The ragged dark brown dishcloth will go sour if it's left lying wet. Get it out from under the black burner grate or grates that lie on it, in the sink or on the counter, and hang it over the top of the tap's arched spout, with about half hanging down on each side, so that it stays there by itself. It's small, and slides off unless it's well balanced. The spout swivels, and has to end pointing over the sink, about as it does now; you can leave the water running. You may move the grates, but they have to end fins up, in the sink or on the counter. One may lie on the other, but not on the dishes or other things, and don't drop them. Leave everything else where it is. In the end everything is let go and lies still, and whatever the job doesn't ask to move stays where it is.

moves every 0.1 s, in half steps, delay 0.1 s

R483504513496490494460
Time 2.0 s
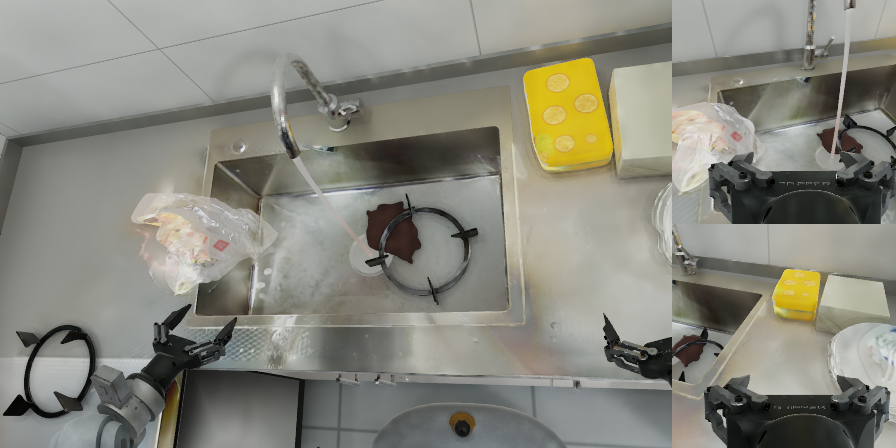C561 R534714292483558580597497523102e523673147 L363712300524558578596499471102e356665151

R466510524491480487460
R452510537489472483460
R447510541489468481467e626488564
R445508543489466481479e639474579
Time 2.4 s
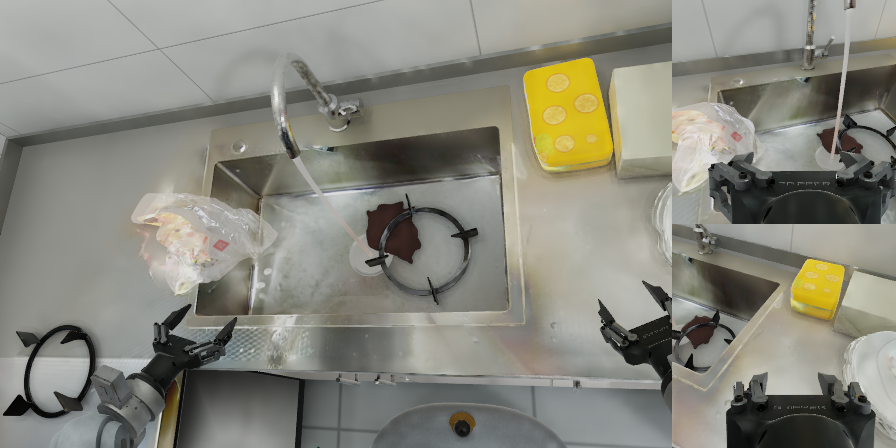C561 R526716298477566571591489539050e542670157 L363712300524558578596499471102e356665151

R447514539487466481490
R449514539487466479500
R450522533485466477500
R450522533487466477500
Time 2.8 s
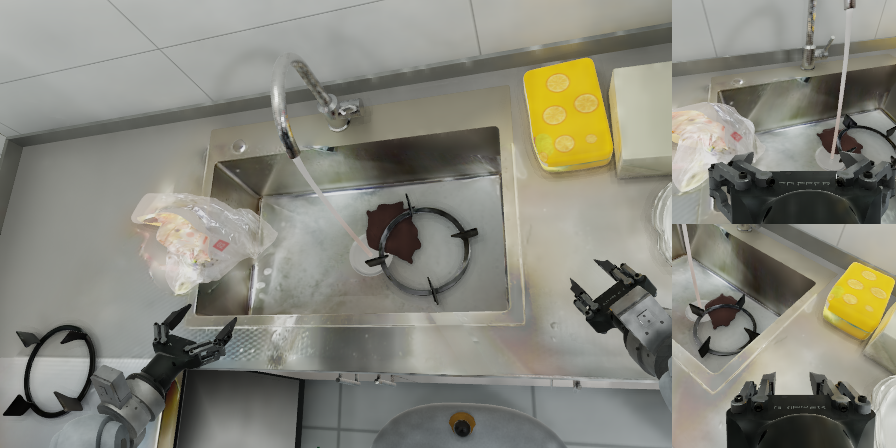C561 R516718305471574561580484558040e571656177 L363712300524558578596499471102e356665151

R454518535487466477500
R458514537487468477500e544422663
R463514544491464481500e523444650
R480510537489474479500e515430635
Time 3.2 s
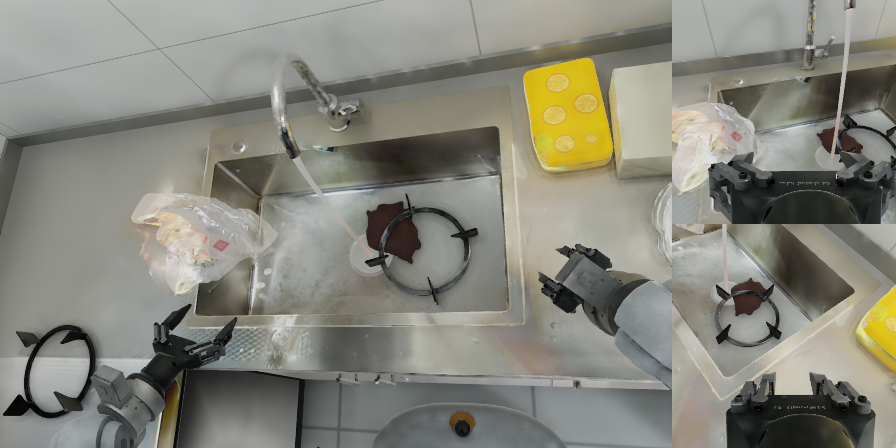C561 R505721310468581549565481573040e585641206 L363712300524558578596499471102e356665151

R477514545486470471500e502376694
R472518554482462463500e481340741
R474522564481454455500e457320772
R487526575480446443500e429294792
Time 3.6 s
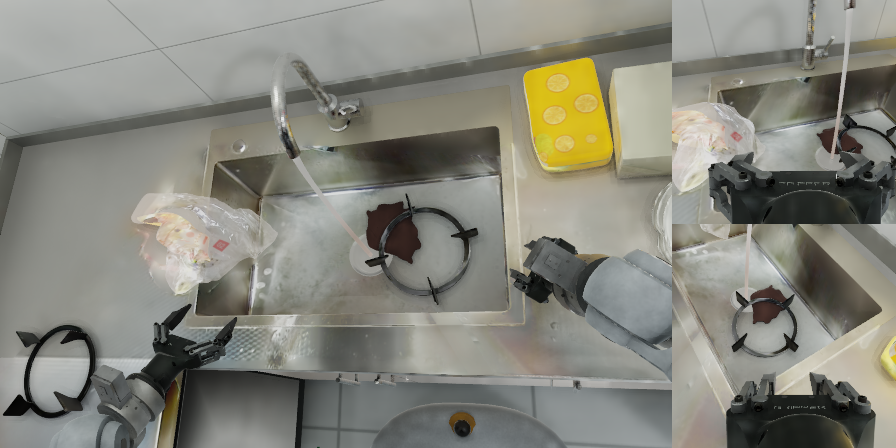C561 R492723313461582542557486581040e585638223 L363712300524558578596499471102e356665151

R507526585480442433500e399274796
R530526596483440425500e370264784
R549522607487442425500e344270751
R547512613492450433500e329306700
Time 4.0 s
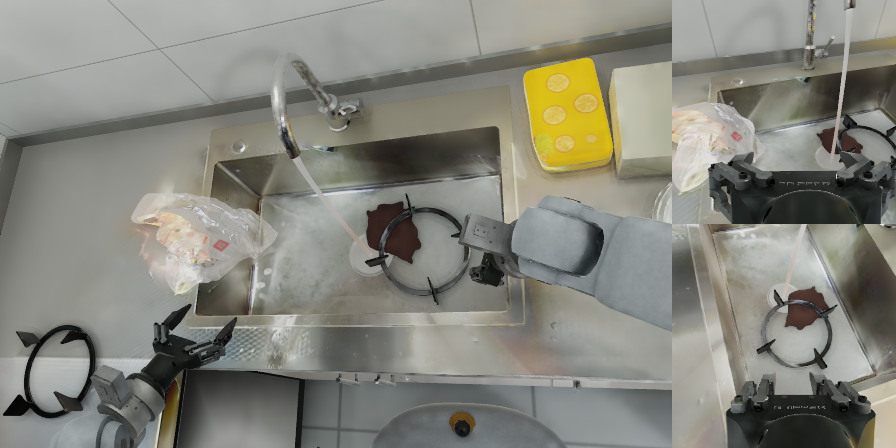C561 R478729317465591520528490595040e574626258 L363712300524558578596499471102e356665151

R515508605499462454500e341384634
R472524562492468473500
R465542544489472479500
R465548548493476484500
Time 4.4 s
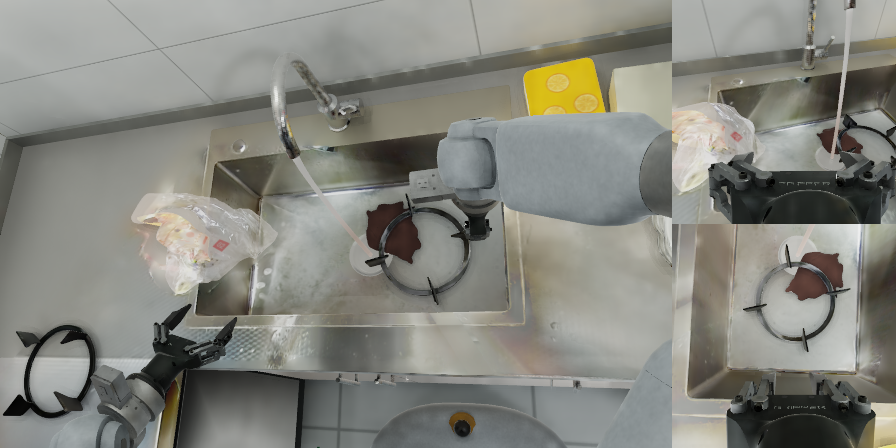C561 R477733333489599507496492600040e545603287 L363712300524558578596499471102e356665151

R476542535495484488500e405508546
R482548529497488490500e424518535
R488558527497488490500
R487558521494490494500
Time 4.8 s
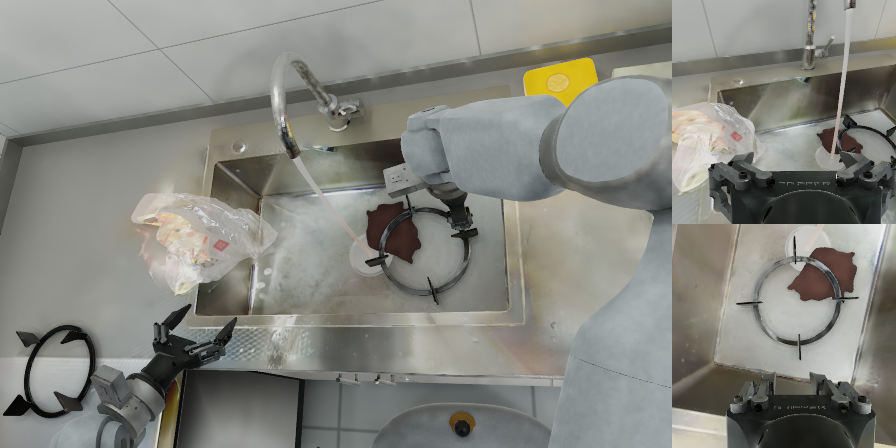C561 R472742339497600503483497599040e527607297 L363712300524558578596499471102e356665151

R493562518496494496500
R499568518
R501564510e496564506
R503556508e504562502
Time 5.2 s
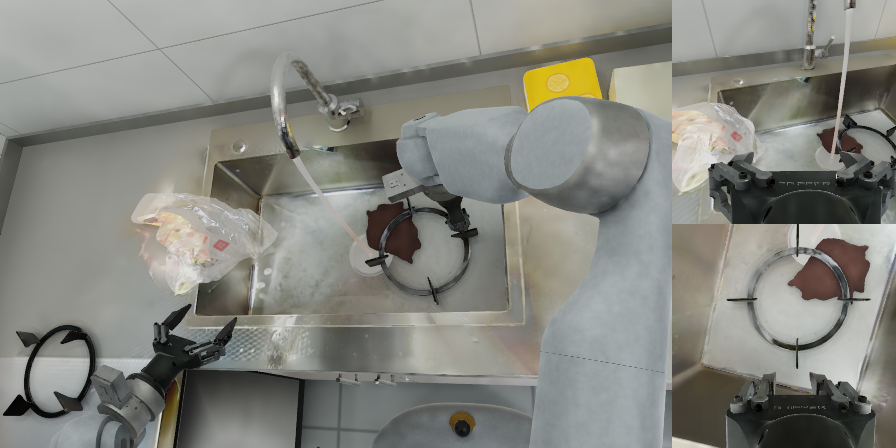C561 R470755342499600500479500598040e519617300 L363712300524558578596499471102e356665151

R500550506
R500544506
R500536506
R502528506e504536498
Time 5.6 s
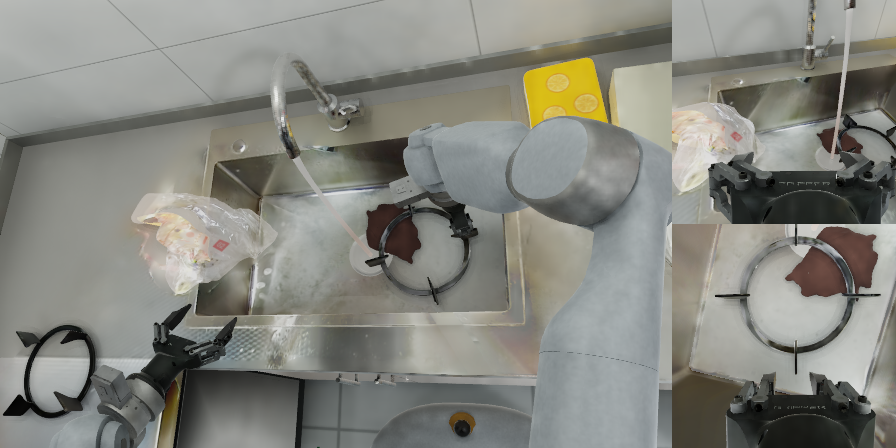C561 R470764343499600500479500598040e518627301 L363712300524558578596499471102e356665151

R502524504e508534497
R498518502
R500514502
R500512502
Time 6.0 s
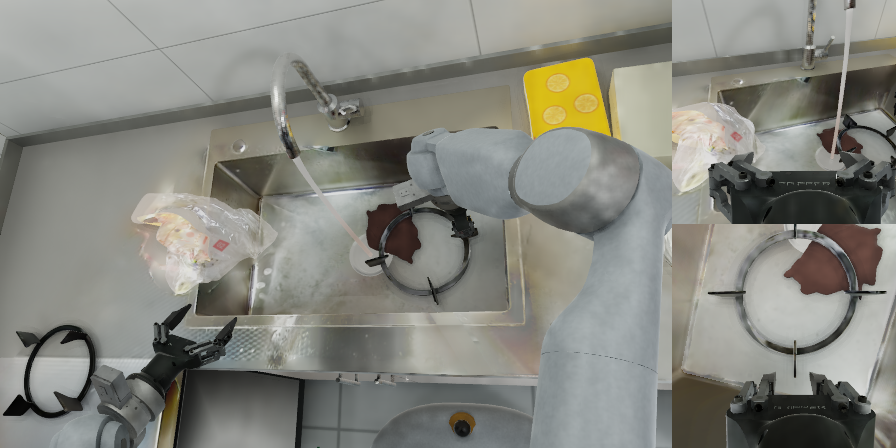C561 R471769344499600500480500598040e519632300 L363712300524558578596499471102e356665151

R498514502
R500514502e506522496
R502514502e508524495
R500508500
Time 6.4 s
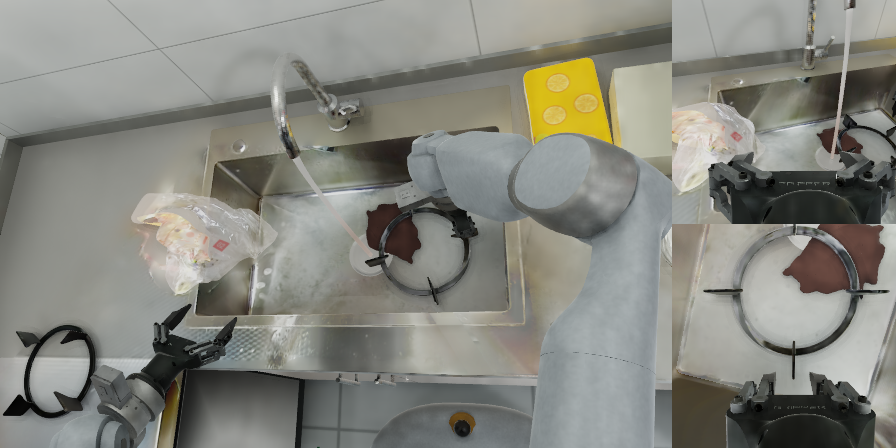C561 R470771344499600500479499598040e518635300 L363712300524558578596499471102e356665151

hold
hold
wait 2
R502518502
R504534504
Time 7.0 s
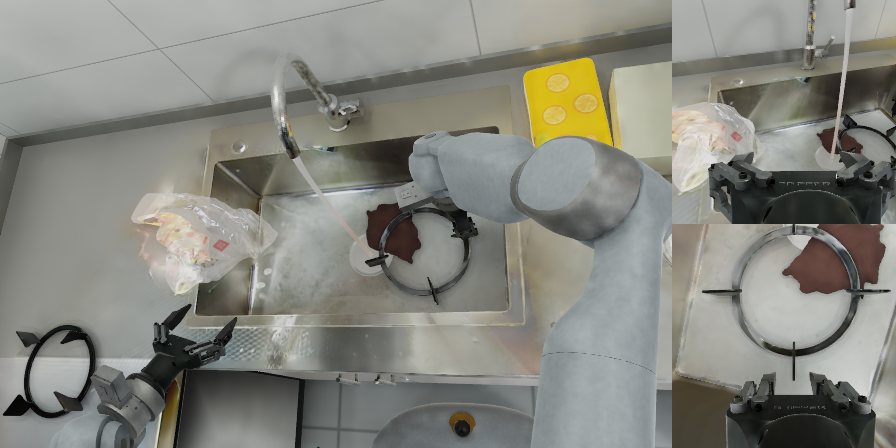C561 R470772345499600500479500598040e519637300 L363712300524558578596499471102e356665151

R504544502
R504546504
R504542502e497548490
R502536502e501546488
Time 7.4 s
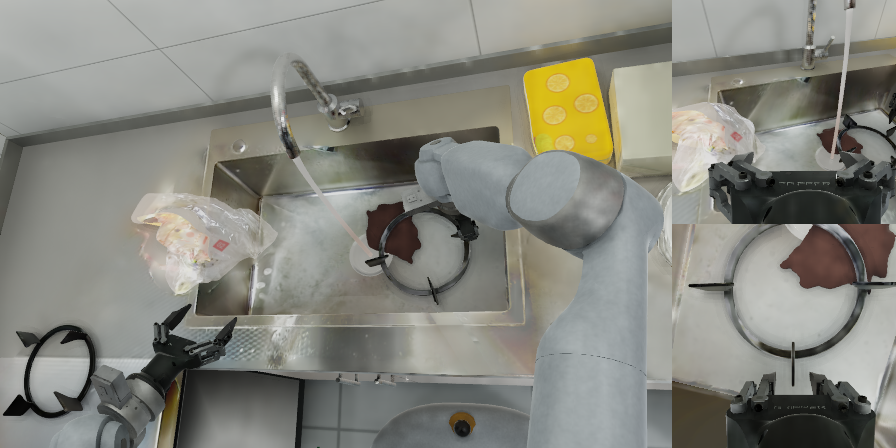C561 R472781346500600501478499598040e516644299 L363712300524558578596499471102e356665151

R496520498
R498516500
R496518502
R498520500
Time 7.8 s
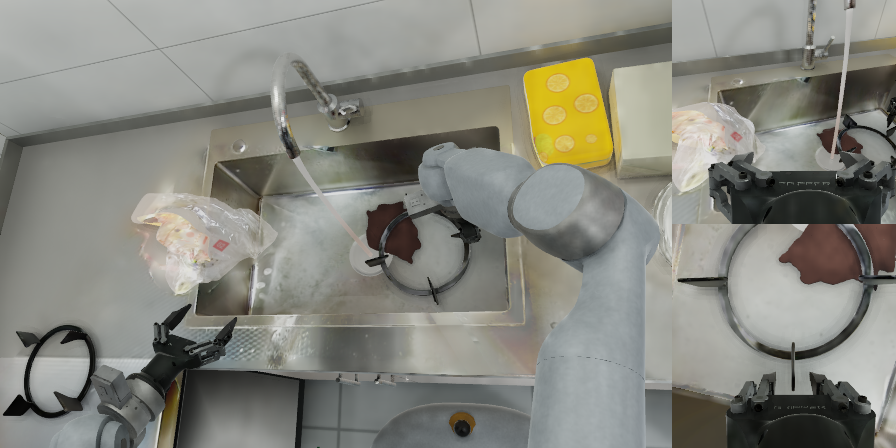C561 R472785345499600500480500598040e516649297 L363712300524558578596499471102e356665151

R498514500e503522492
R500512500e506522492
R496512498
R500512500
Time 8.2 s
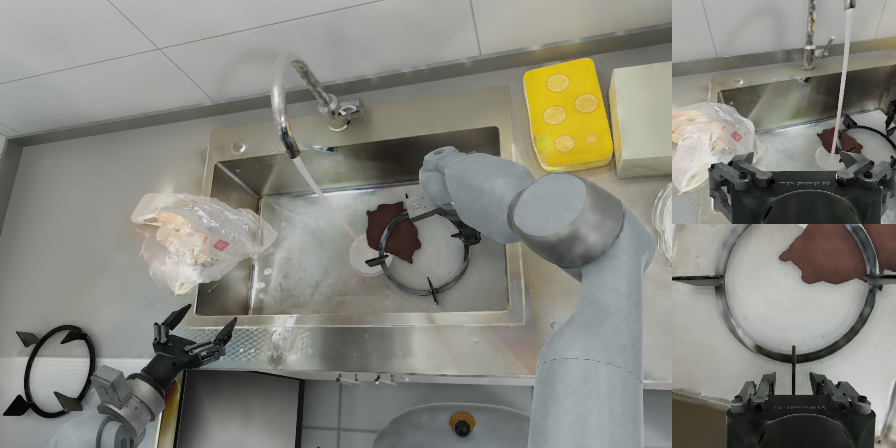C561 R471788345499600500479500598040e516653296 L363712300524558578596499471102e356665151

R498512500
R496512498
R498506500
Re504510494
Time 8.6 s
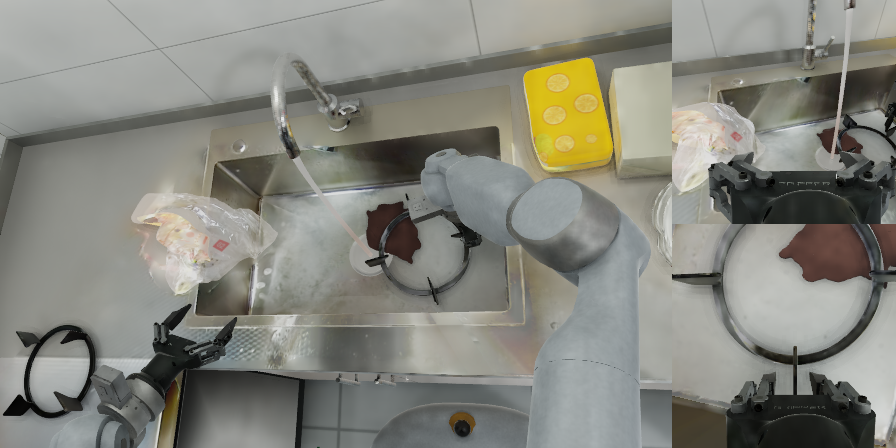C561 R471790345499600500480500598040e515655296 L363712300524558578596499471102e356665151

Re506508496
R496502498
hold
hold
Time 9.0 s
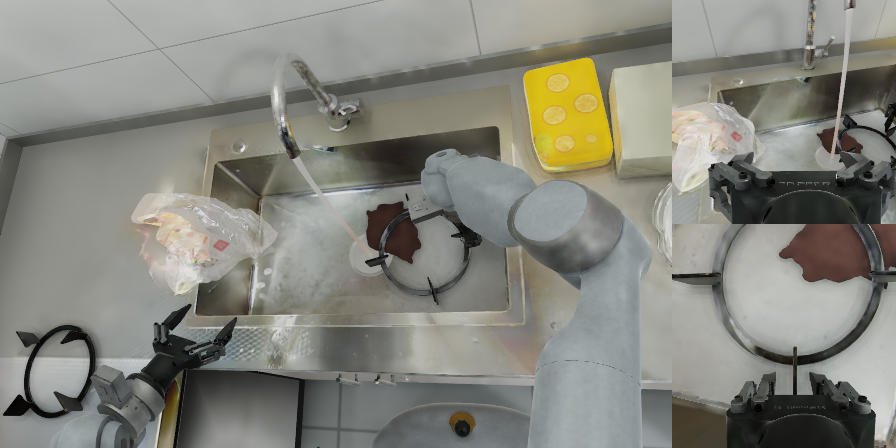C561 R471790345499600500480500598040e516656295 L363712300524558578596499471102e356665151

R500500500500498500460
R500500500500498500460
R498500500500500500472
R498500500500500500491
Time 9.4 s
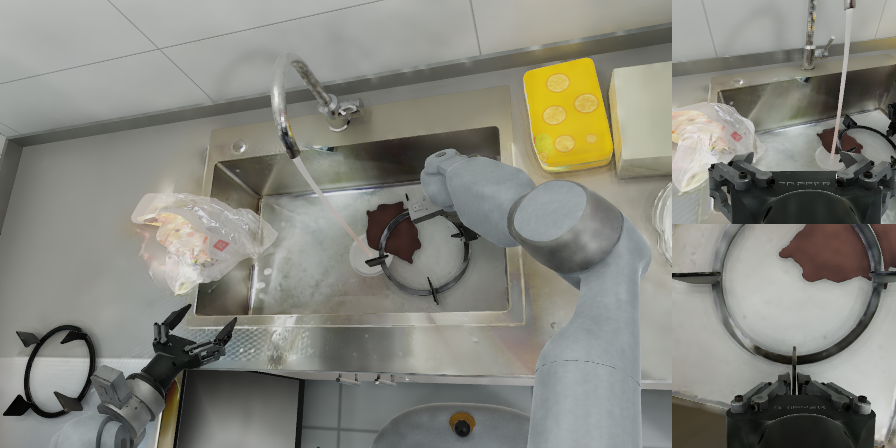C561 R471790346499600501479499598004e515656295 L363712300524558578596499471102e356665151

hold
hold
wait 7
R500484498
R500468498
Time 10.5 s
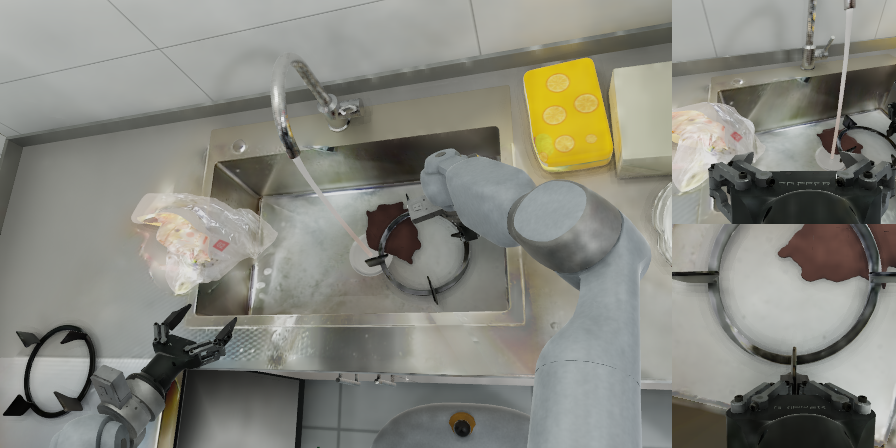C561 R471790345500600500479500598004e516655295 L363712300524558578596499471102e356665151

R498458504
R497454510
R499456510e526480500
R499458510e526484498
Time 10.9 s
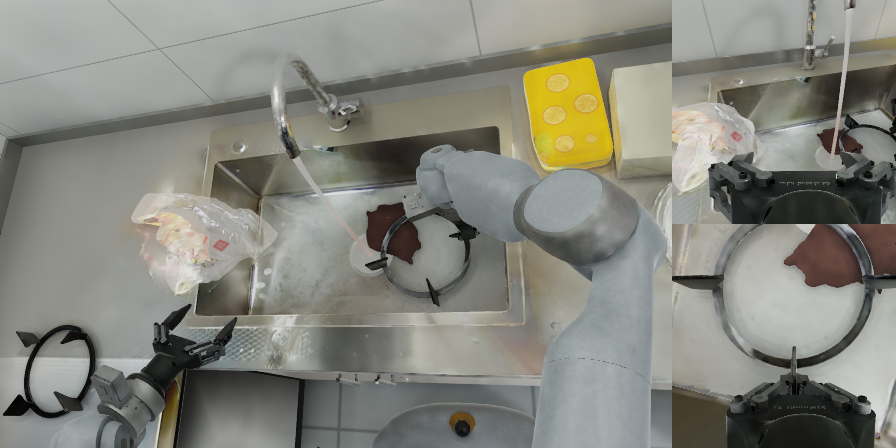C561 R471783344500600499478501598004e519651296 L363712300524558578596499471102e356665151

R497472510
R497486512
R501492512
R501494510
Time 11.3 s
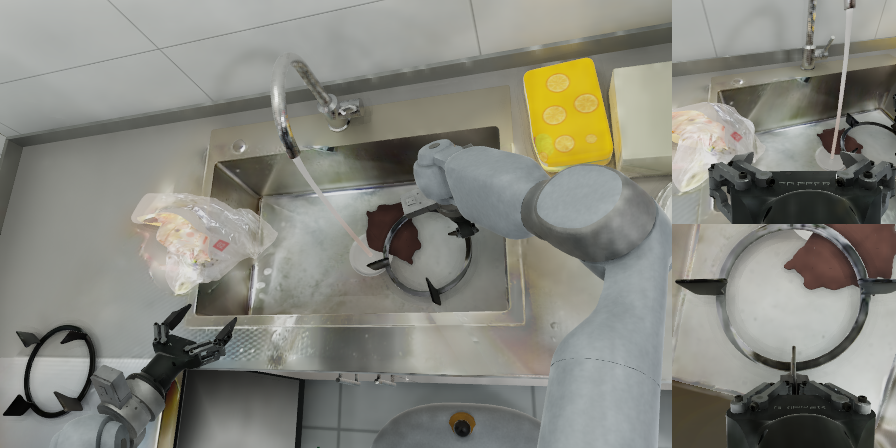C561 R471780344500600499478501598004e522650296 L363712300524558578596499471102e356665151

R501494510
R501494510
R501494510
R501496508
R502498504
hold
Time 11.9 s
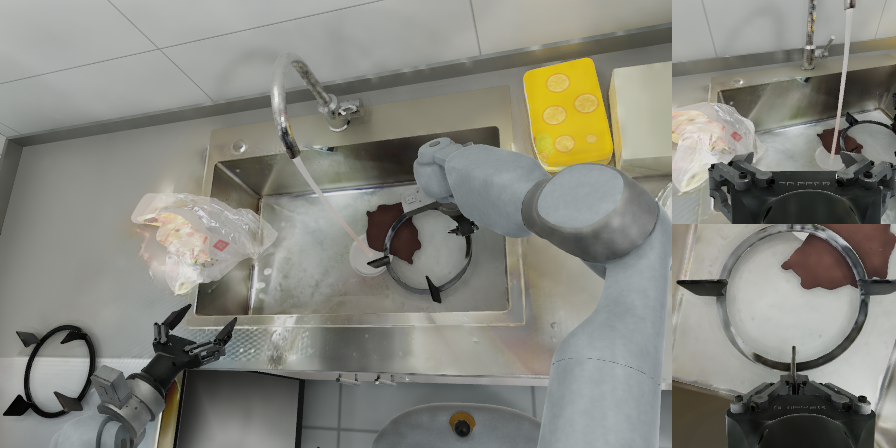C561 R471779345499600500479500598004e522649296 L363712300524558578596499471102e356665151

hold
hold
hold
R498498502512500503497
R496496502524500506497
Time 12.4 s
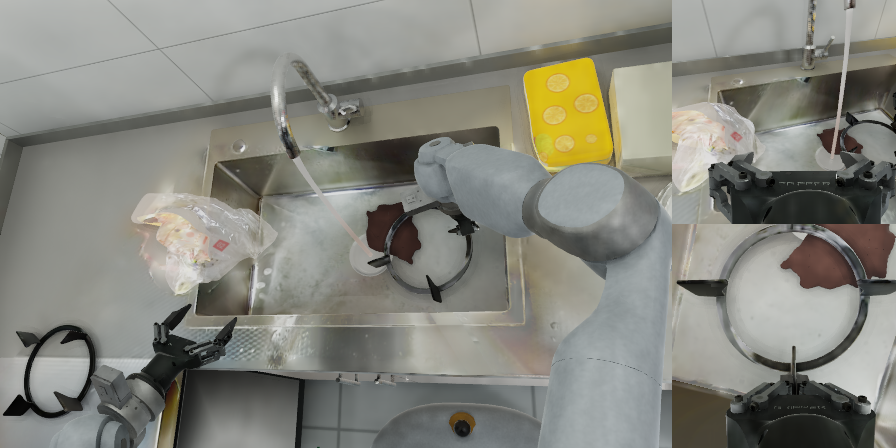C561 R471779346499600502479498598004e523649296 L363712300524558578596499471102e356665151

R486496495526500506497
R473496490526500506497
R454500491514498505497
R449504489
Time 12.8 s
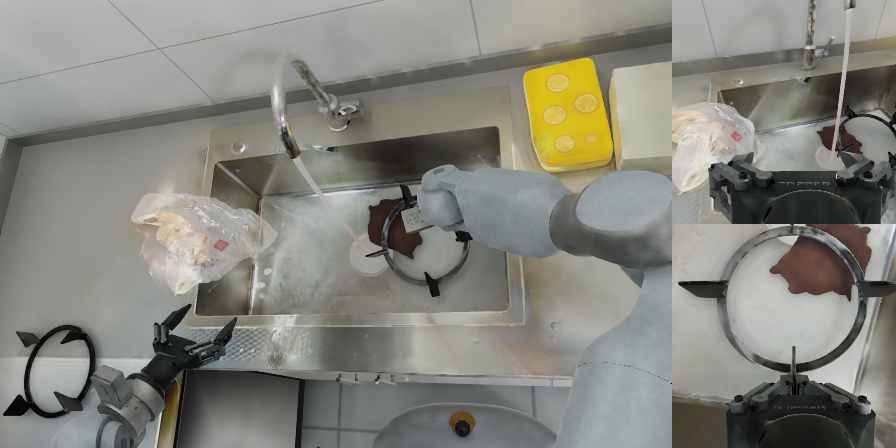C561 R468778347496598521481478596004e529650293 L363712300524558578596499471102e356665151

R446506497
R448508501
R462516500494500500497
R472524496490500499497
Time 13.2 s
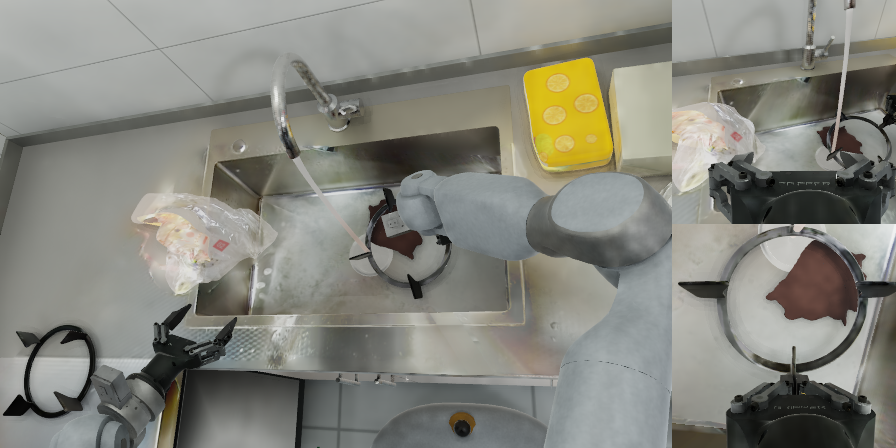C561 R459778348495598520480479596004e524652295 L363712300524558578596499471102e356665151

R486530497490500497497
R494534496490500495497
R498526494492498497497
R499524492492498497497
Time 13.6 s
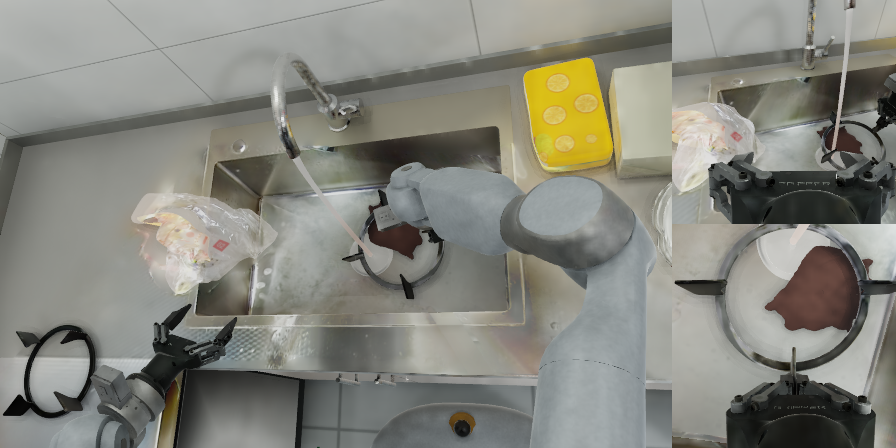C561 R456782348496599514480485597004e516654296 L363712300524558578596499471102e356665151

R501526492492500497497
R501526492492500497497
R501520490
R501518490496498498497
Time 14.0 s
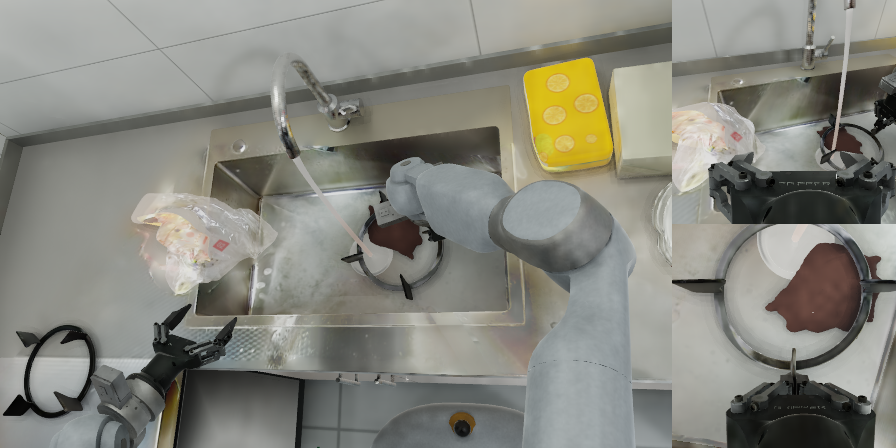C561 R456785349497600509480490598004e512656296 L363712300524558578596499471102e356665151

R499520490494498498497
R499522490494498498497e485526491
R499522490494500498497e487528489
R499518486494500500497
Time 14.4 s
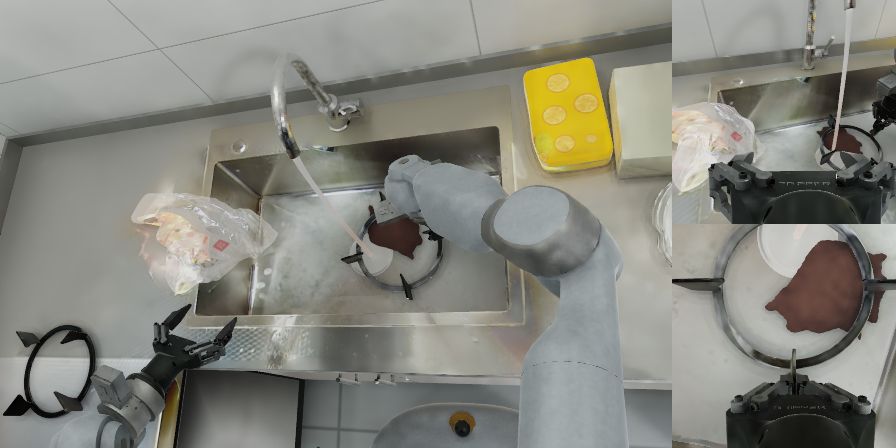C561 R456787349498600507480493598004e509658295 L363712300524558578596499471102e356665151

R499514488
R499510488
R497510488
R497510488
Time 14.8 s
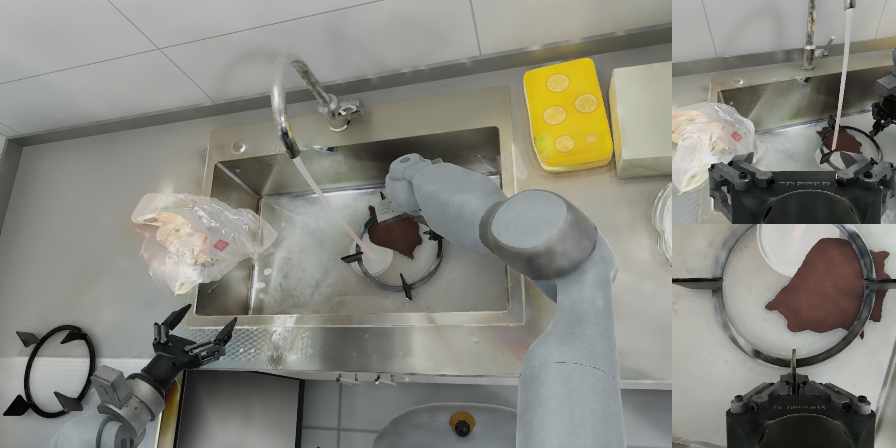C561 R456788349498600506480494598004e508660295 L363712300524558578596499471102e356665151

R499510488
R499508488
R497506490
R499506490
R499506490498500500540
R499506490498500500540
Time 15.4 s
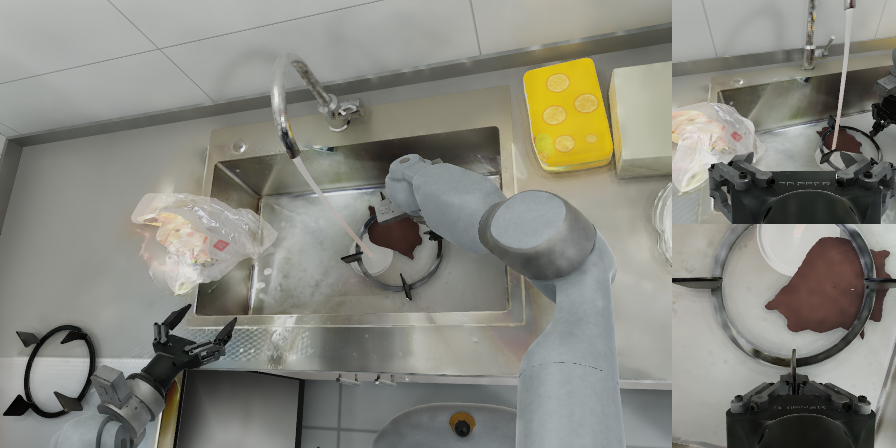C561 R456788349498600506480494598007e508660294 L363712300524558578596499471102e356665151

R499504492498500500540
R500500500500500500525
R500500500500500500513
R502500502500500500505
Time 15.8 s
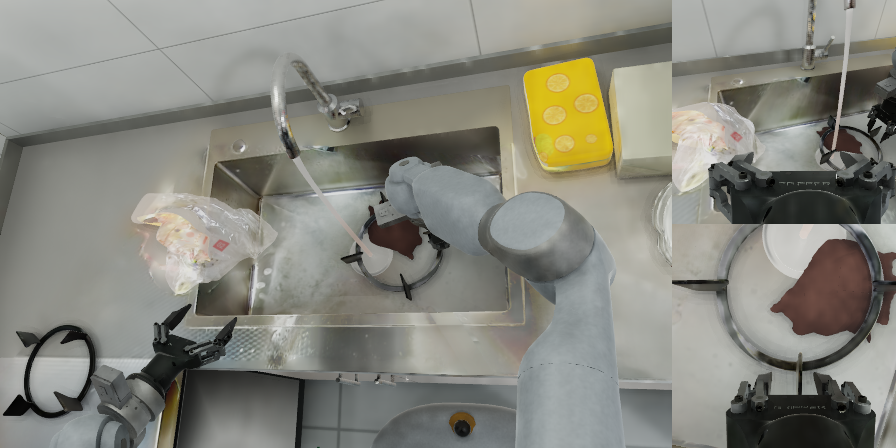C561 R455789347498600505479495598052e508661294 L363712300524558578596499471102e356665151

hold
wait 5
R492480497502502506500
R484462495505504512500
R470456494511506521500
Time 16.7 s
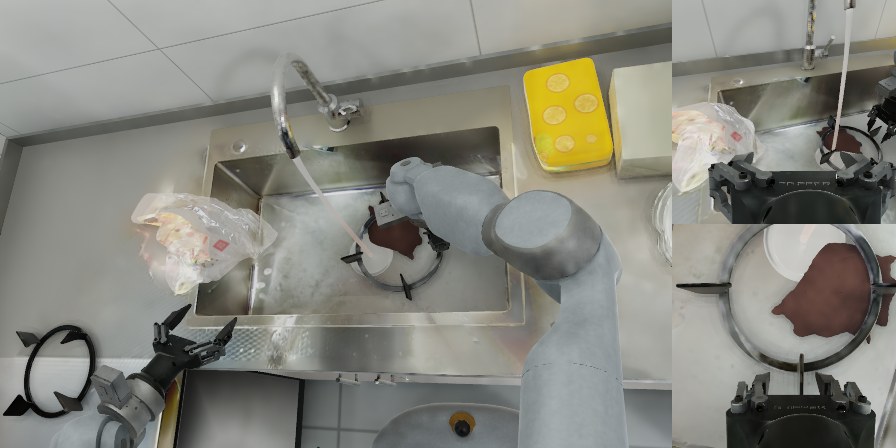C561 R454786347495600506481493598055e513660294 L363712300524558578596499471102e356665151

R457458485512506525500
R446476474514508527500
R444490474516508527500
R462500472509504519500
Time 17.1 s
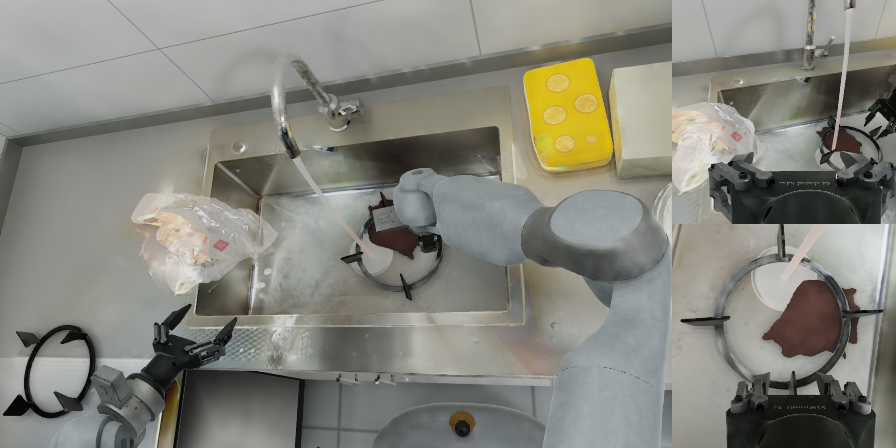C561 R446780346479596518488480597055e524660291 L363712300524558578596499471102e356665151

R469502480505504514500
R469504490507506512500
R473508486505504512500
R479506487503504510500
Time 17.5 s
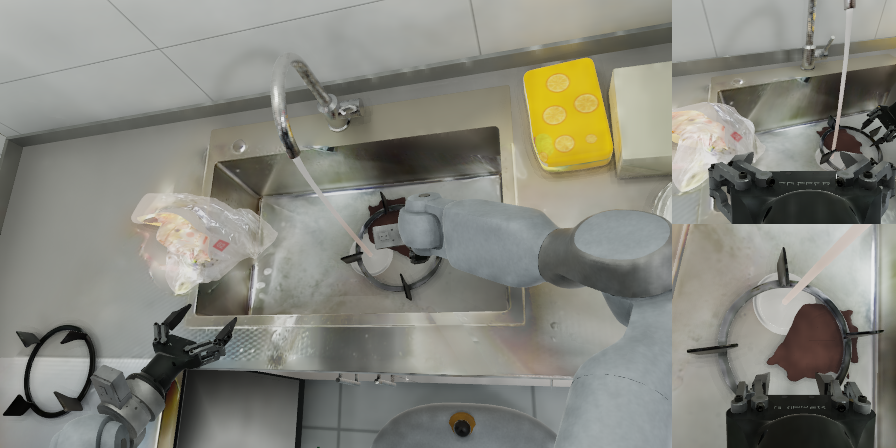C561 R439781342470592524494473596055e528665287 L363712300524558578596499471102e356665151

R486504493504504506500
R486504493
R488506495502502502500
R488504497504502504500
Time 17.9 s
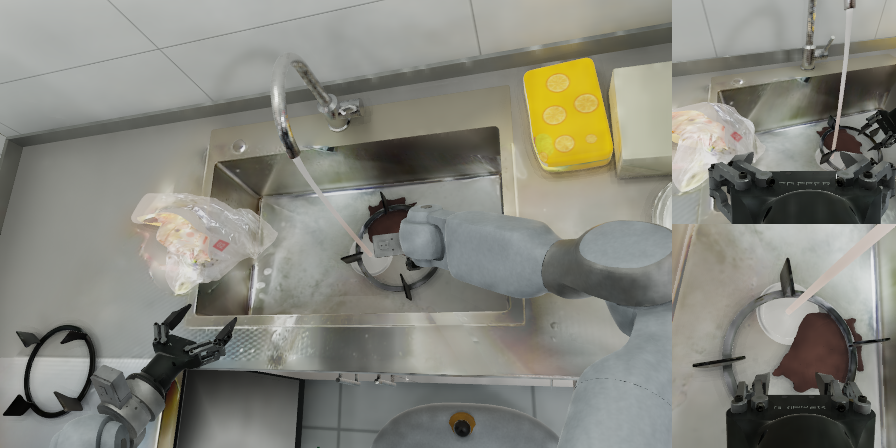C561 R436782341467591526497471596055e529668285 L363712300524558578596499471102e356665151

R490506495
R490504495502500504500
R492500499
hold
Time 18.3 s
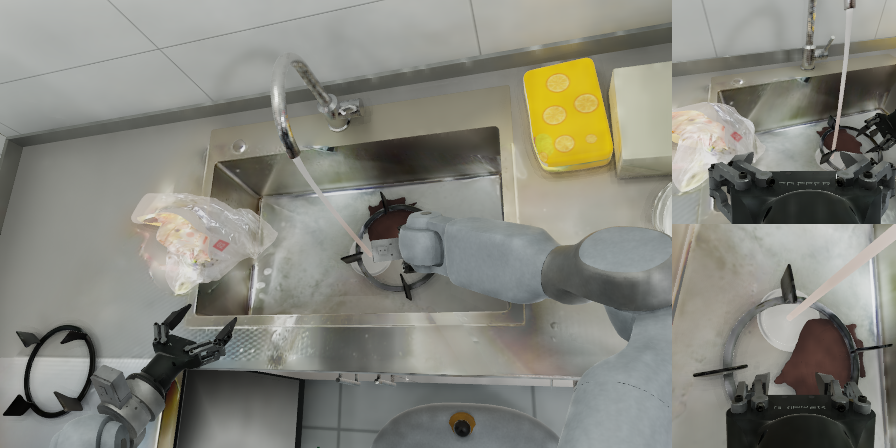C561 R434783340465590527498470595055e529670284 L363712300524558578596499471102e356665151

hold
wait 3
R500506502
R500510504
R500512504
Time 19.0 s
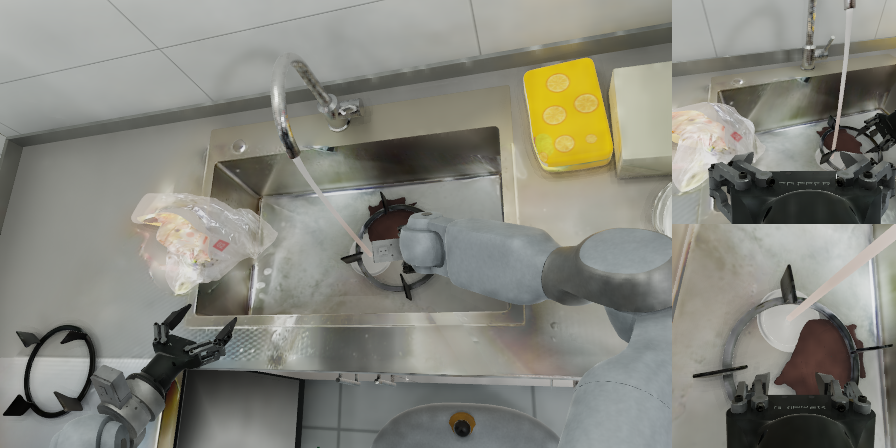C561 R434784340465589528498469595055e529670284 L363712300524558578596499471102e356665151

R500508502
R500510502502502498500
R500512502
R500514500
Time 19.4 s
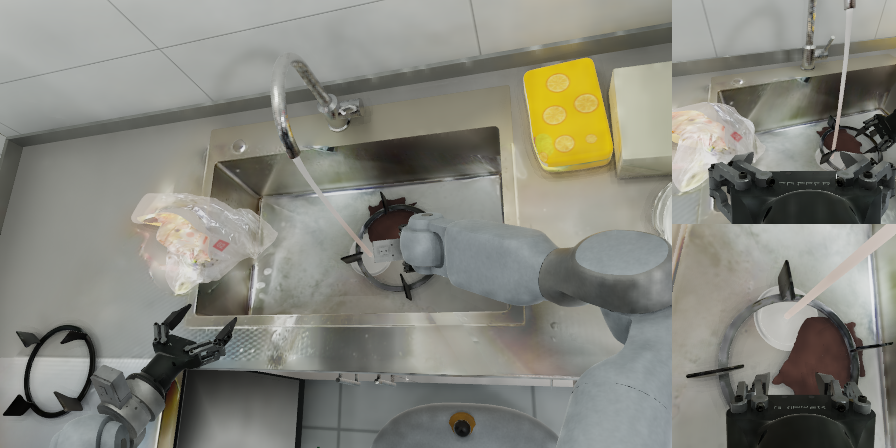C561 R434786341465589529499469595055e528671283 L363712300524558578596499471102e356665151

R502510502
R502510502
R500512500
R500514502
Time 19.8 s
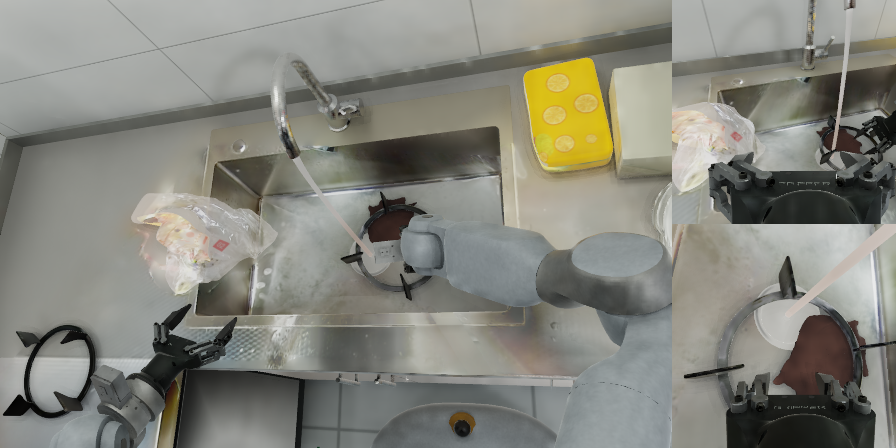C561 R434788341465589529499468595055e527672283 L363712300524558578596499471102e356665151

R500510502e494494506
R500506500e495492508
R502504502
R502504504
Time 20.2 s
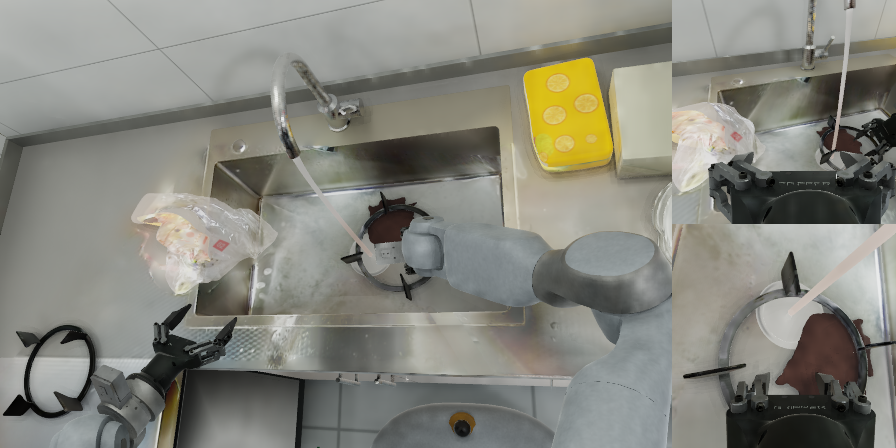C561 R434789341465589529499469595055e526672284 L363712300524558578596499471102e356665151

R500504502
R500504502
R498504500
R500506498
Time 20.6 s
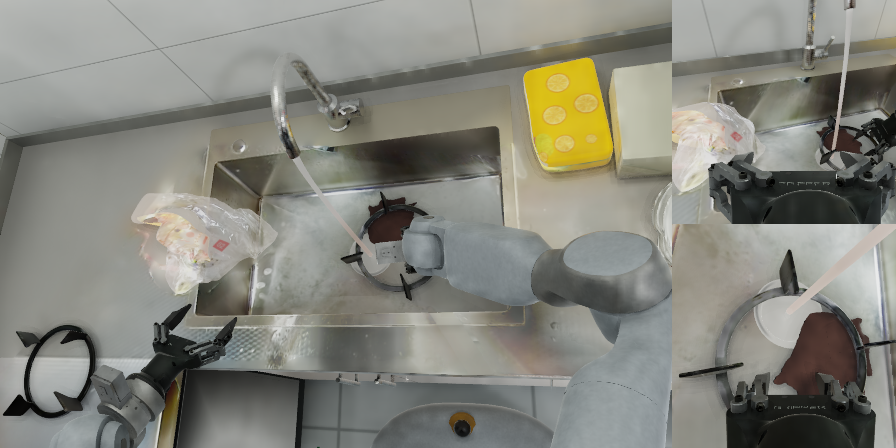C561 R434790342465589529499468595055e525672284 L363712300524558578596499471102e356665151

R500506498
R500506498
R500500500
hold
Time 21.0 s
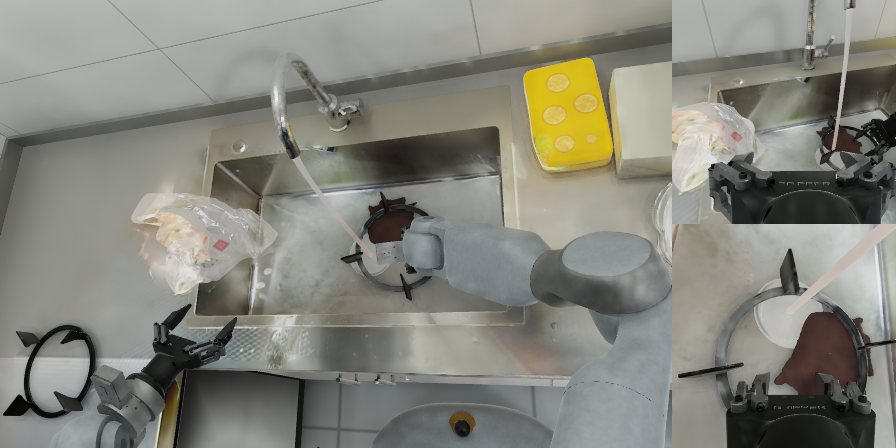C561 R434790342465589529499468595055e524672284 L363712300524558578596499471102e356665151

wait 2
R499500510
R501504520
R502504526
R504506526
R506506528
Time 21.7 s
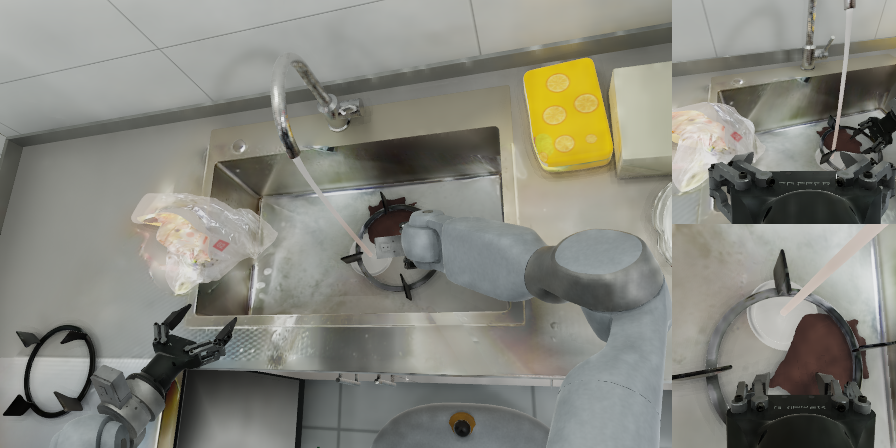C561 R433790345465589529498469595055e523672285 L363712300524558578596499471102e356665151

R508512533e482506503
R508504529
R511516545e474508502
R510502537
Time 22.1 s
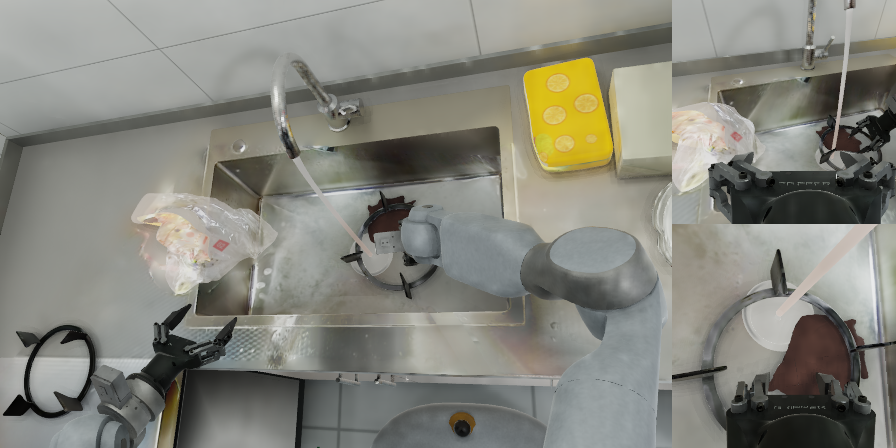C561 R433789345464589528498470595056e521672285 L363712300524558578596499471102e356665151

R511514553e472510502
R512506537
R505504510
R503504508
